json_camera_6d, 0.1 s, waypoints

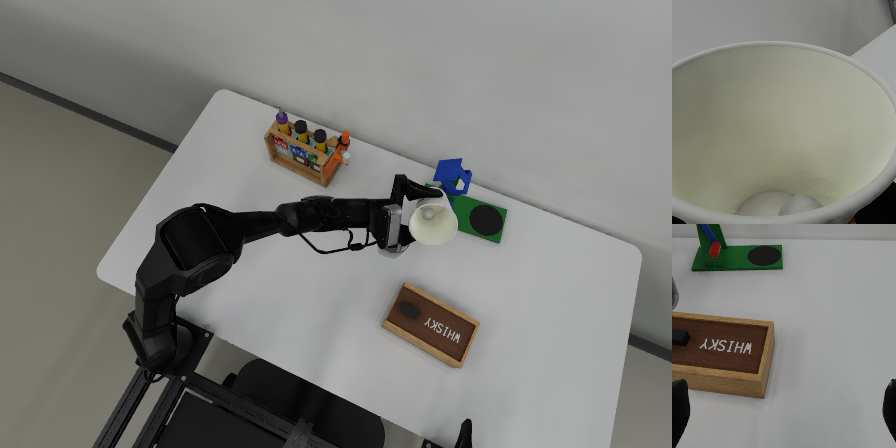R 250 331 559, 31 -55 78, 93 36 -12, 100. L 185 -21 717, 100 -1 8, -3 87 48, 73. Camera 869, 0 -34 -94
{"right": {"position": [0.250, 0.331, 0.559], "rotation": [0.213, -0.756, -0.619, 0.927, 0.357, -0.117], "gripper": 0.100}, "left": {"position": [0.185, -0.021, 0.717], "rotation": [0.078, 0.485, -0.871, -0.031, 0.875, 0.484], "gripper": 0.073}}

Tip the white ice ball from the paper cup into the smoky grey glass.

{"right": {"position": [0.250, 0.331, 0.559], "rotation": [0.212, -0.756, -0.619, 0.927, 0.357, -0.117], "gripper": 0.100}, "left": {"position": [0.162, -0.027, 0.734], "rotation": [0.028, 0.546, -0.837, -0.155, 0.830, 0.536], "gripper": 0.071}}
